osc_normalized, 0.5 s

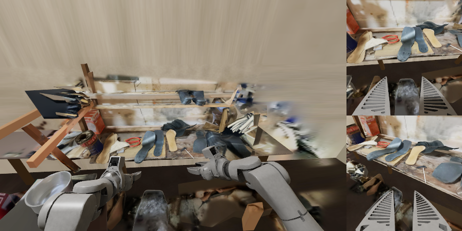R 561 -80 62, 63 45 -64, 58 -82 0, 49. L 512 235 75, 77 -3 -64, -4 -100 0, 83. Base. Camera 36 25 642, 89 0 -46, 0 -100 -1

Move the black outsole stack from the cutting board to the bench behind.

[0.000, 0.000, 0.000, 0.000, 0.000, 0.000, 0.17, 0.000, 0.000, 0.000, 0.000, 0.000, 0.000, -0.37, 0.149, 0.029, -0.020]
